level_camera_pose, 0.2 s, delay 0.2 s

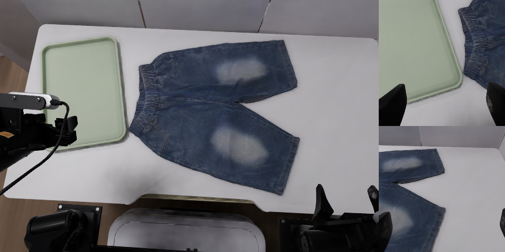R 322 583 23, 5 46 88, 100 -4 -4, 100. L -289 584 173, 17 80 58, 99 -12 -13, 71. Camera 858, 0 96 27, 100 0 0
R580646256505546588600496496100 L428646293517580558599488487071

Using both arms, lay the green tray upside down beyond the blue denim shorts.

L420653309520585549598480494064
